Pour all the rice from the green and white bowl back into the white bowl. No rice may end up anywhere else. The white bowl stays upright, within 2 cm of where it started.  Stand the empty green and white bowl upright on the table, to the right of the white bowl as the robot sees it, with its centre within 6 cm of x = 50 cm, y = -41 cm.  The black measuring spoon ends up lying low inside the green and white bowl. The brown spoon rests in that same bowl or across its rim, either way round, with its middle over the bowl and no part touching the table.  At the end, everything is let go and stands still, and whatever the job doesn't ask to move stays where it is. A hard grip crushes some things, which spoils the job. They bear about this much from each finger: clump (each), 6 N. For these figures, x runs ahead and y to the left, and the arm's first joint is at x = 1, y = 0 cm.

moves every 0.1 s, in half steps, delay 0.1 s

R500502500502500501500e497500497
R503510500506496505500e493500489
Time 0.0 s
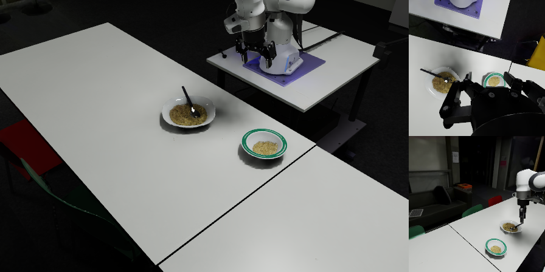C541 R553664542520597512582490444088e591552632

R506522500513492509500e485502477
R508534496523486517500e477502459
R511546491529482525500e470506440
R512554479532478533500e465510421
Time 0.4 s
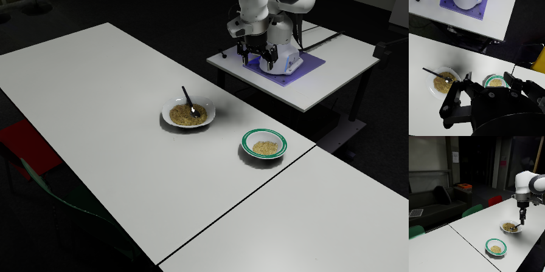C541 R554668543514597518585497448088e589552629

R512560468534474540500e464516404
R512564455534470547500e465522389
R515566442530466552500e472530379
R520568427526462556500e480540370
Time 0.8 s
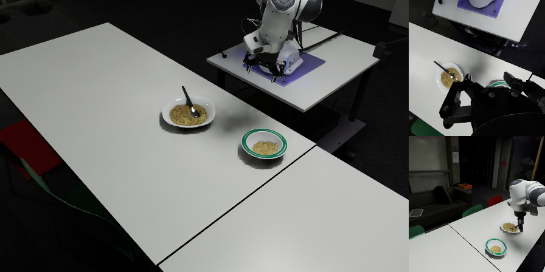C541 R557677540490594534590523463088e586554618

R526568414519460558500e491548366
R536568402510456559500e503556366
R545570391500456558500e516562370
R559568385493454554500e527568376
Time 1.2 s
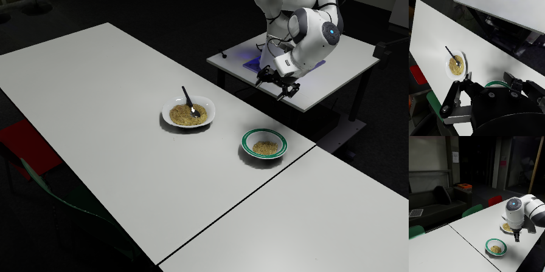C541 R562687530456583535585551487088e585559602

R571566382487454549500e535572385
R582562386482456545500e541572396
R586558392479458537500e545570410
R584552404477462530500e544566424
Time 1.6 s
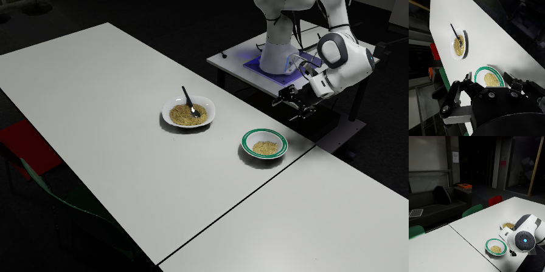C541 R574698515430570514571570503088e590568587

R577544419479468524500e539558439
R561534434483476517500e532548453
R541520451487486512500e521536466
R519508466491494508500e511522481
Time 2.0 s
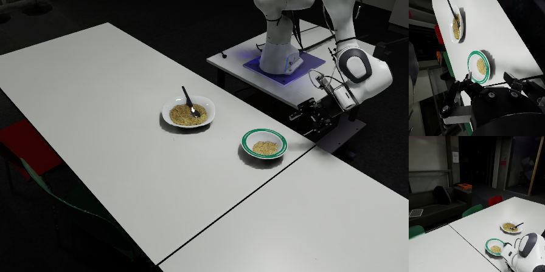C541 R586705505422563495562578508088e596575579

R505498475495498506500
R497492482
R496492486
R498492487
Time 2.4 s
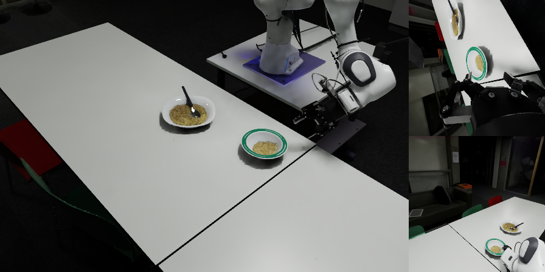C541 R588707503421561492561579507088e597578577

R496494489
R499496492
R500498494
hold
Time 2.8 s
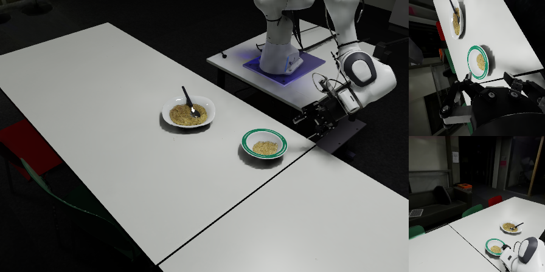C541 R587706501421560492560580507088e597578577

hold
hold
hold
hold
R497504500498500499460
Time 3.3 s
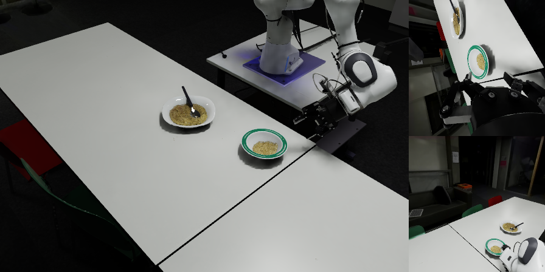C541 R588706501420560492560580507088e598578576

R493508499500500500460
R483518499500500500460
R473528498501500498460
R460540495501500498470
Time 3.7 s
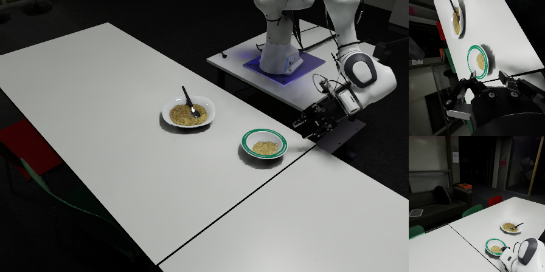C541 R587707501420559491559580507061e597579576

R451548493500500497480
R450552491500500494489
R454550490
R465540491
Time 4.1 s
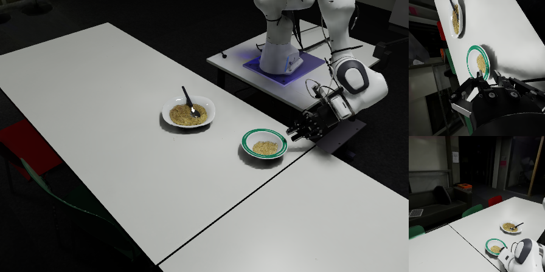C541 R581712501419558492558581507035e596581573

R472532492
R478526492
R480522493
R482520493
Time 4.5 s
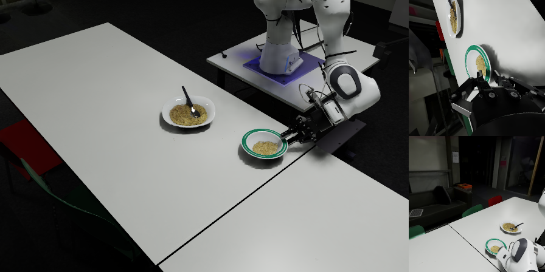C541 R576716500419559492558581507035e594583571

R483520496
R483520496
R484520494
R485518496
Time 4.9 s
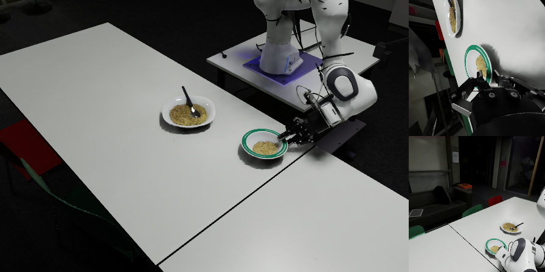C541 R574717500419559492558581507035e593584571

R488516495
R491514495
R493512496
R495510496
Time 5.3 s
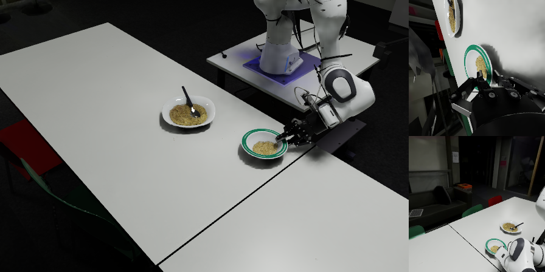C541 R573718500419559492558581507035e593585570

R495510496
R495508496
R495508496
R496508499
R497504500
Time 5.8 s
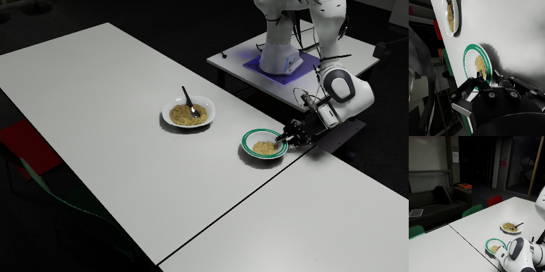C541 R573719499420560491560580506035e593585570

hold
hold
hold
hold
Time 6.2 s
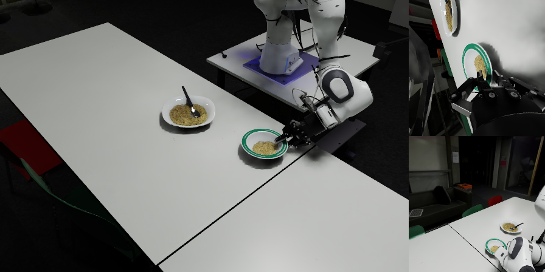C541 R572720499421561491560579506035e592585570

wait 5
R500496500502500501465
R500496500500500503465
R500496500500500503468
R500496500500500503478
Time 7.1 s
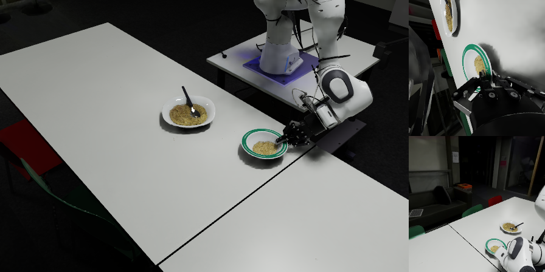C541 R572720499421561491560579506018e592585570

R500496500500500500487
R500498500500500500487
R500498500500500500487
R500490500
R500484500
R496468502
R495452503
R484434510500504500490
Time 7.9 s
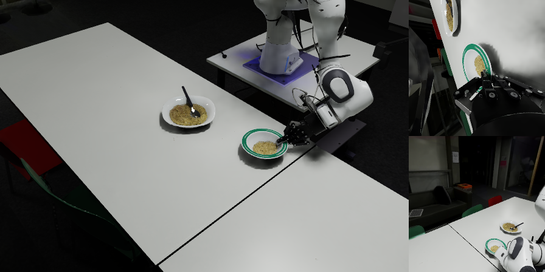C541 R572719499421560491560580507013e592584571

R473420516500508500490
R458416528500514500490
R446418533503518500490
R443428536503518500490
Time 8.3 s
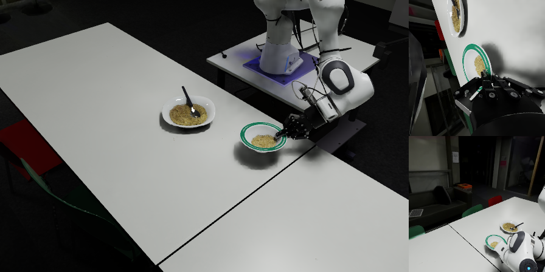C541 R569710499420560492560580505013e592579575

R447440534503516500490
R460454532501514498490
R470466529501512498490
R481476523501508498490
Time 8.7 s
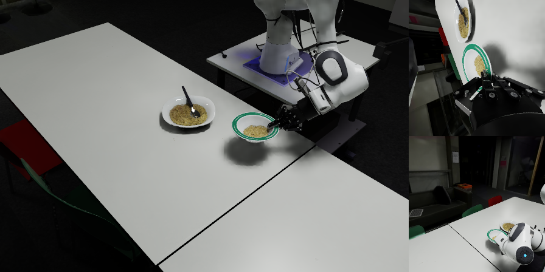C541 R563703501420560497560580501013e589574579

R489482519503506500490
R493488515
R494490513
R495490512
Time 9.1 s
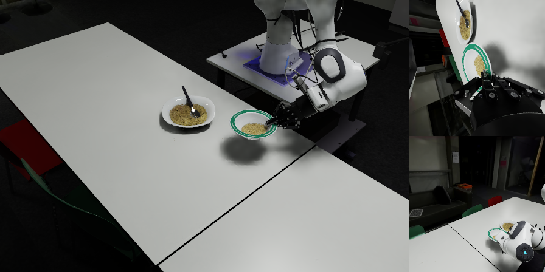C541 R561701503420560498560580501013e589573581

R494488510
R495488509
R496490505
R497494503
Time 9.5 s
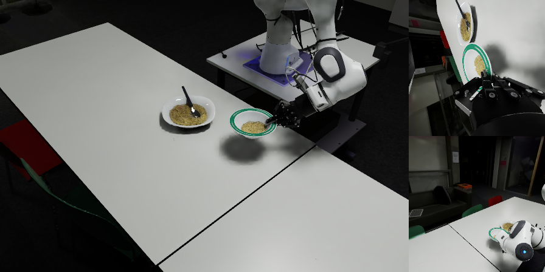C541 R561700504420560500560580500013e589573581

hold
hold
hold
hold
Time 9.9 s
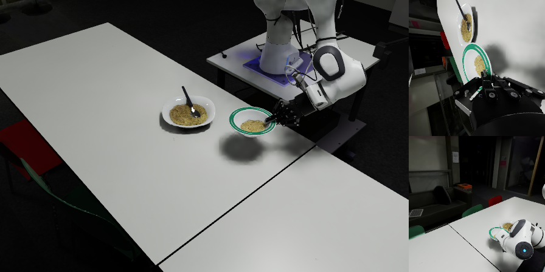C541 R561700504420560500560580500013e588572582

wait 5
R496502502498504499490
R489500504498506496490
R472496511498512493490
R460492513496518489490
R445488519495524485490
R434486522494528482490
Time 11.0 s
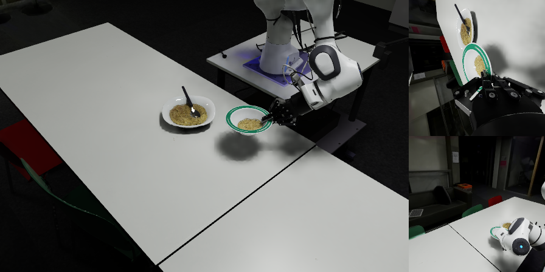C541 R557699506422562506562578496013e587572582

R427484524494530479490
R424484527493532478490
R424484527493532478490
R427484527491532479490
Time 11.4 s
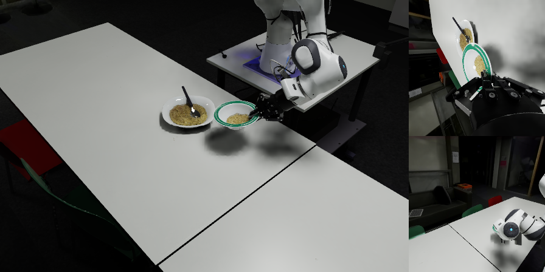C541 R546697511430569517567573483013e582569586

R428484526491530477490
R431486523488530474490
R432486521485526471490
R433486520480524468490
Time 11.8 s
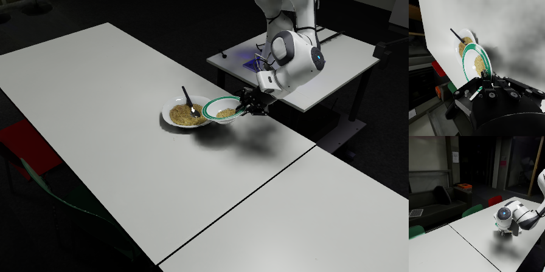C541 R535695516442577526571564469013e577567590

R435486521477520465490
R438488523474518462490
R459490518480510475490
R463490516481510476490
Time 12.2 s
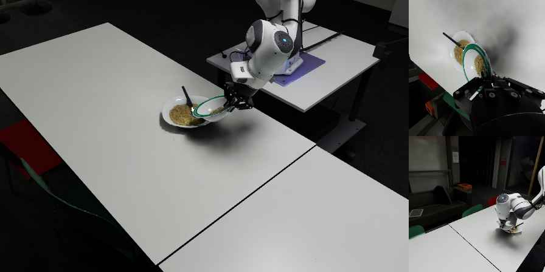C541 R525693519460588525576547455013e572564596

R473492514483508477490
R475494511483508477490
R475494508485506484490
R475494508486506488490
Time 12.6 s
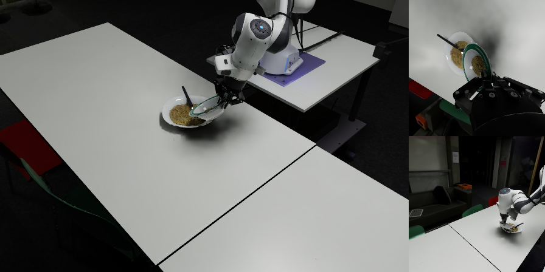C541 R520692521472594520578534448013e570562600

R479496506488504490490
R482496503489504488490
R480496504489504488490
R482496503489504491490
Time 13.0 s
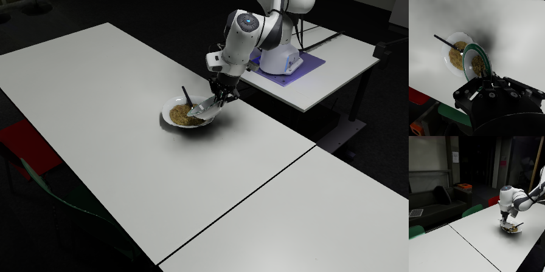C541 R518692522479596517579527445013e569561602

R480496502489504491490
R482496503489504491490
R485496503491502495490
R487496500493502499490
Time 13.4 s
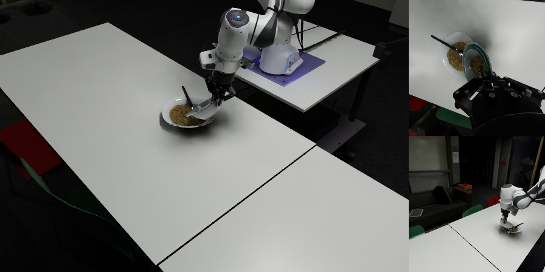C541 R516691523484598514579521442013e568561603

R493496499494502500490
R497498497
R497498497
R495498496
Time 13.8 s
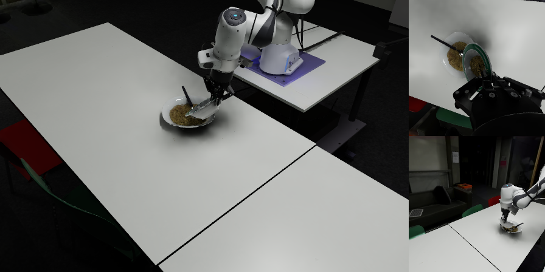C541 R515691523485598513579520441013e568561604

R496498499
R496498499
hold
hold
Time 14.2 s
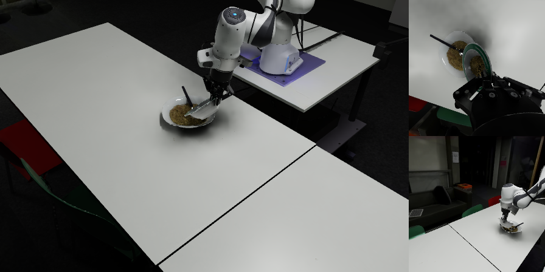C541 R514691523485598512578519441013e568561604

hold
hold
hold
hold
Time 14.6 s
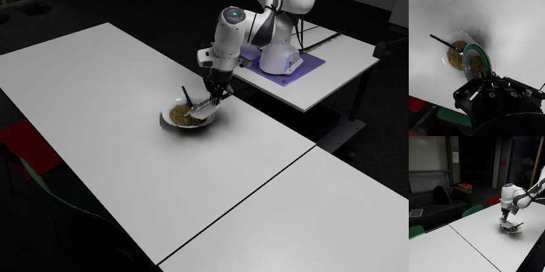C541 R514691523485598511578519441013e568561604

hold
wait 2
R496500502497500497490
R493498505495500493490
R484494510489500485490
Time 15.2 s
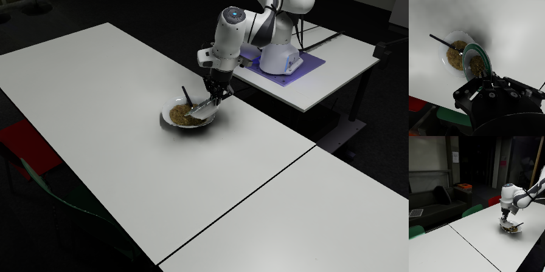C541 R515691523486598511578518441013e568561605

R476490516484500479490
R466482524478500471490
R460478529473500467490
R460476532470500464490
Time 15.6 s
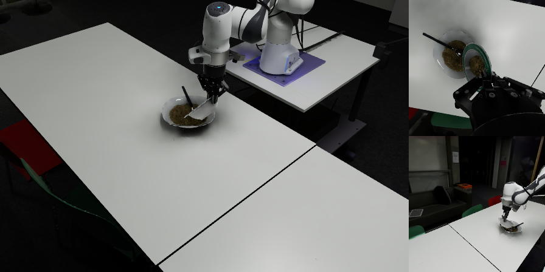C541 R512690525498600503579503439013e567560607

R463474531470498464490
R468476528472498465490
R475476526474498465490
R478476520477498465490
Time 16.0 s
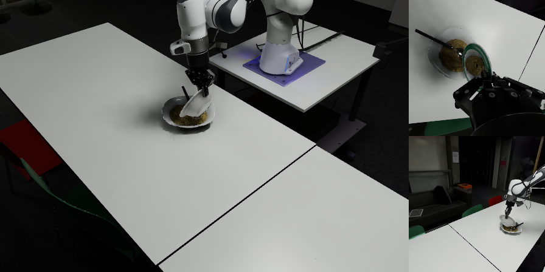C541 R505687530516598486577479440013e564559611

R477476515479496466490
R475480511479496466490
R469486508478498468490
R467492508479498466490
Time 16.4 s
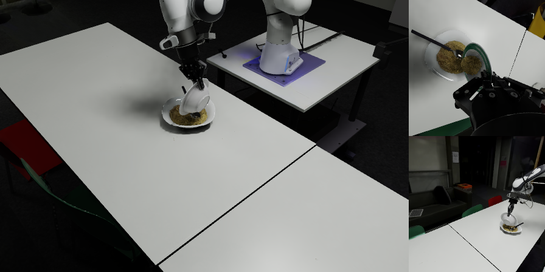C541 R501683535530592475573461444013e561560614

R463496510479498466490
R460498510479498466490
R458500512479498466490
R468502504485498474490
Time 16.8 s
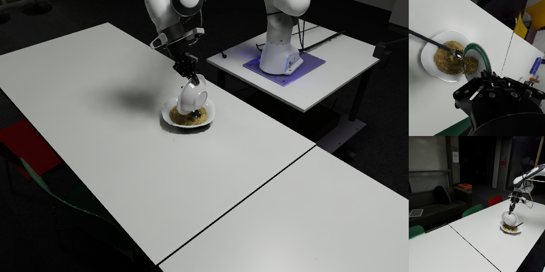C541 R497681538543584465567445450013e555562615

R469502503485498474490
R474502499487498476490
R476500501487498476490
R479502500490498481490
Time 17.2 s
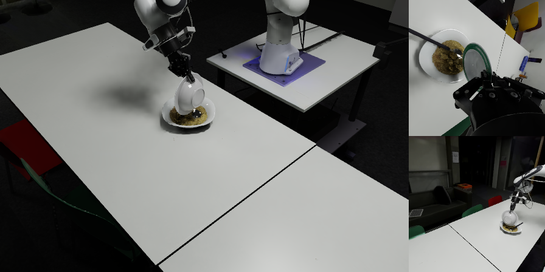C541 R493680540551576459561435454013e549565616

R480502502491498482490
R480502502491498482490
R480500502490498481490
R483502501493498484490
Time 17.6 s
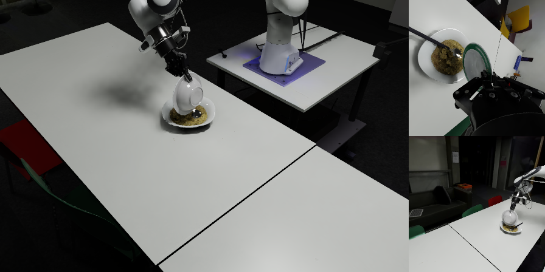C541 R491680542555571456557430458013e545567616

R483504501493498484490
R486504501495498485490
R488502498495498488490
R491502498496500489490
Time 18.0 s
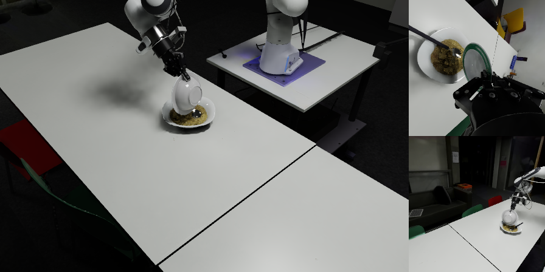C541 R490680542558567454554426460013e542569616

R493502496498500490490
R494502498499500492490
R496502499499498492490
R496502499499498492490
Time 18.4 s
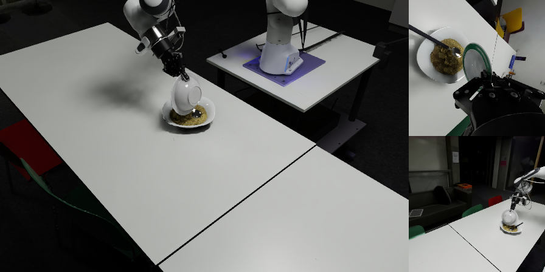C541 R489680542559566454553425461013e540570616

R496504499501500493490
R496504499
R498504499
hold
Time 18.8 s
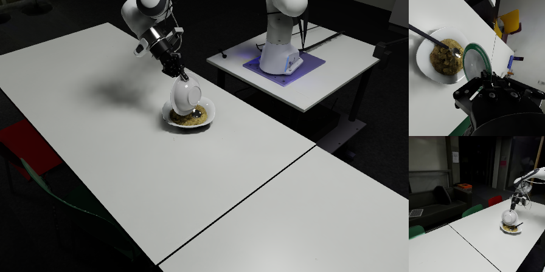C541 R488680542561564453551423462013e539572616

R503498497
R503496500
R502496501
R502498504
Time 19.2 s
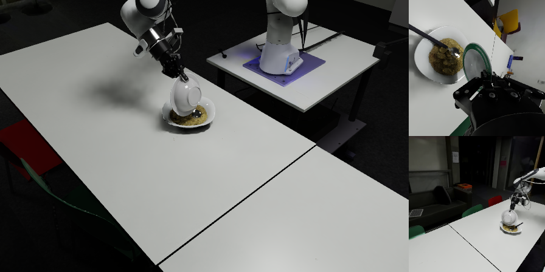C541 R488680542562563453550423461013e538572616

R500500506
R503500505
R503500505
R503500505
R503498503
R503498503
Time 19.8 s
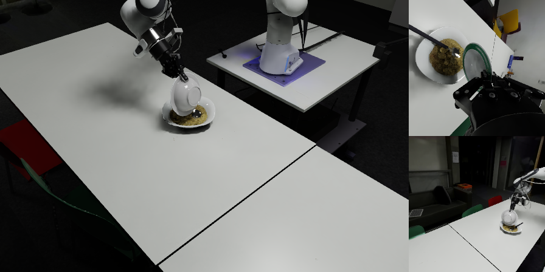C541 R488680542561564454550423461013e538572616

R503498503
hold
hold
hold
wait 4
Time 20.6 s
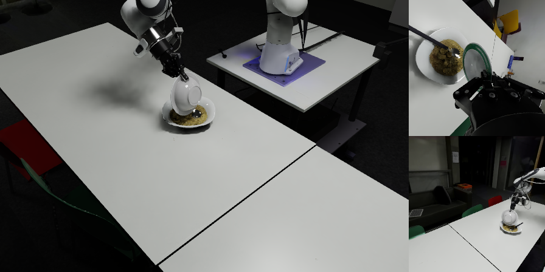C541 R489680542561564454551423461013e538572616

hold
R496500502502500504490
R493500505504500508490
R488500511511502518490
R484500515517504523490
R482498521525506532490
